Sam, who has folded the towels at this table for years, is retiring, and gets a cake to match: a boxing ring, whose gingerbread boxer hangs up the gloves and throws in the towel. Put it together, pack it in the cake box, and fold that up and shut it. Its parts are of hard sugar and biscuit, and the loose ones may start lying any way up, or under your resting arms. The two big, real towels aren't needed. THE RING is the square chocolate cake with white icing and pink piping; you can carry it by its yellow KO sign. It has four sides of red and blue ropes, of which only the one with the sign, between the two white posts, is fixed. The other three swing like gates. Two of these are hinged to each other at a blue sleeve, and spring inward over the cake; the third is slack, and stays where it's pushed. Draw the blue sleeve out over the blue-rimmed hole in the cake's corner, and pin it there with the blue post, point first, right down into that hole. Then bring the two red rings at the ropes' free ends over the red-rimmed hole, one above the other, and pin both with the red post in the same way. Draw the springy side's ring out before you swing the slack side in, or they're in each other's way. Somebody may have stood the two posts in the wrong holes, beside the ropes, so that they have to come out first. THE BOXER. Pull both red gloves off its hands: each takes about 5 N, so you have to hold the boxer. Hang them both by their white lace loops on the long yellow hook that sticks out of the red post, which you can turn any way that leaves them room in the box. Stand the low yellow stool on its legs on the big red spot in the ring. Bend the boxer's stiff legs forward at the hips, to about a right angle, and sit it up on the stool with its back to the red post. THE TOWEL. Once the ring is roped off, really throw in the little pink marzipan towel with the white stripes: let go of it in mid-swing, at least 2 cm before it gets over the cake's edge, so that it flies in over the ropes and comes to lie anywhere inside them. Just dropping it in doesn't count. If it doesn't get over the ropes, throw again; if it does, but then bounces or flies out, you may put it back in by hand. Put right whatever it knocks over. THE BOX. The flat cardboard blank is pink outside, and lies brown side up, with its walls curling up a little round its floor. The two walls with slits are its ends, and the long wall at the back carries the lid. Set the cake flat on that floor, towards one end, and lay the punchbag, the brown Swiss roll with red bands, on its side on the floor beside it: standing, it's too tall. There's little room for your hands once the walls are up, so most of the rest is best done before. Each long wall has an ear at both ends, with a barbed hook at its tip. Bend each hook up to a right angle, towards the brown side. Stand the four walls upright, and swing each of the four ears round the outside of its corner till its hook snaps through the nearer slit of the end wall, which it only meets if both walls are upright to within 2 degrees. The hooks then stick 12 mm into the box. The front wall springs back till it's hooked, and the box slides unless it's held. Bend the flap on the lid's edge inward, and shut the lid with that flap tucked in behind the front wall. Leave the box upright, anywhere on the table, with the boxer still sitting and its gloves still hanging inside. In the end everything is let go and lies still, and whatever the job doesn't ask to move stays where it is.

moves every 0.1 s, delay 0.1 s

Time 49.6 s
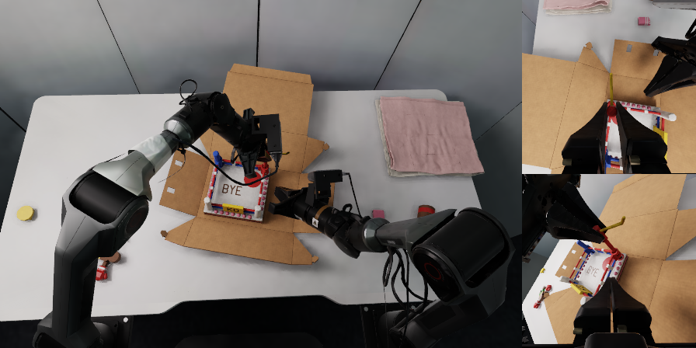C565 R517697329443556560581551530000 L511689346551586502503501400013

L500507500
L500507500
L500509500
L500510500
L501511499498500500490
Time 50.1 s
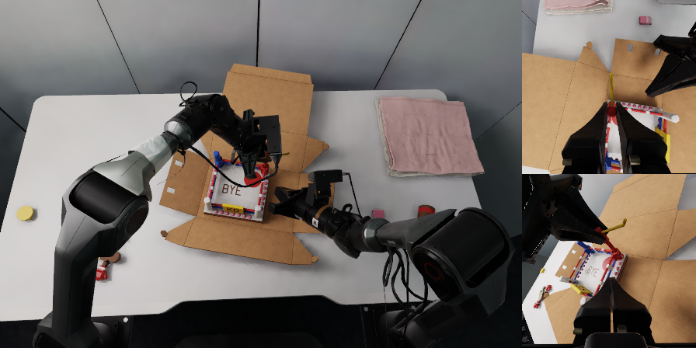C565 R517697329443556560581551530000 L511690347552585503503502400013

L500510499
L500510499
L499508499
L499507499
L499507500
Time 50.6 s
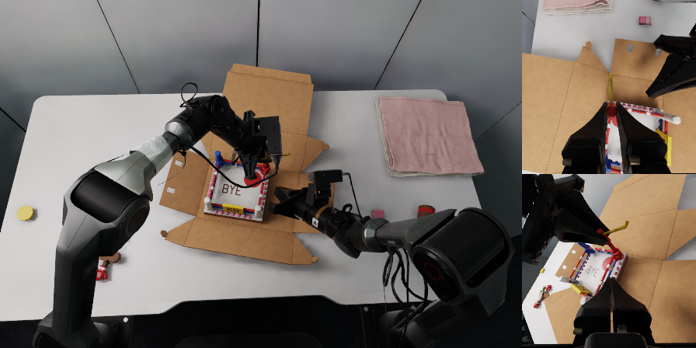C565 R517697329443556560581551530000 L511691346552585502503501400013

L499507500
L499506500
L499503500
hold
hold
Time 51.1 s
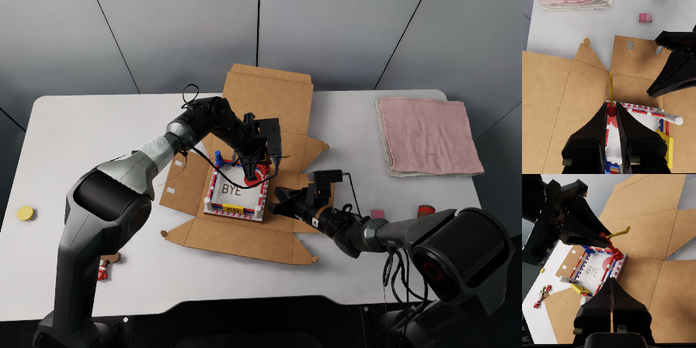C565 R517697329443556560581551530000 L511692346552586501503500400013

hold
L500502500
L501504500
L501506499
L501508500
L500509500
L500511499
L500508499
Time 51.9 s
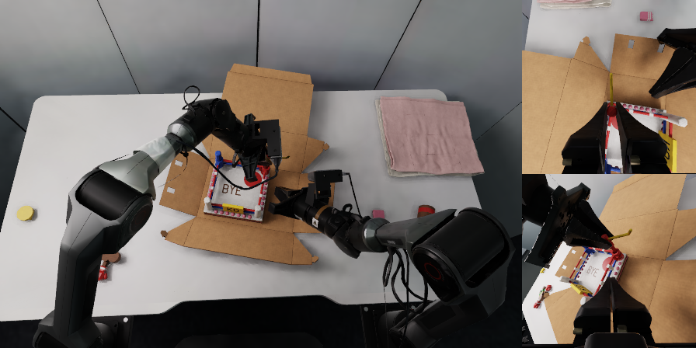C565 R517697329443556560581551530000 L511695346552585501503500400013

L500508499
L500510499
L500510499
L500509499
L501507499
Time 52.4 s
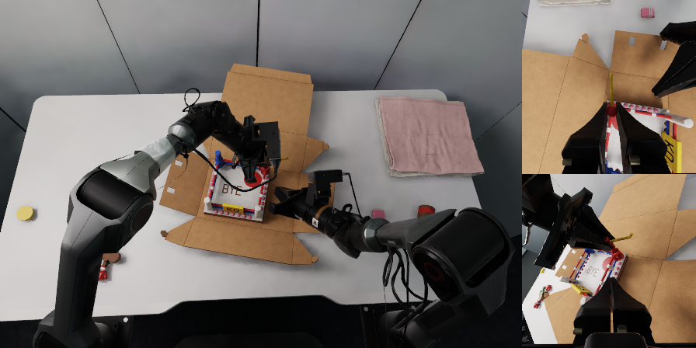C565 R517697329443556560581551530000 L511696347552585502502501400013

L501507499
L501507499
L501506499
L501504499
hold
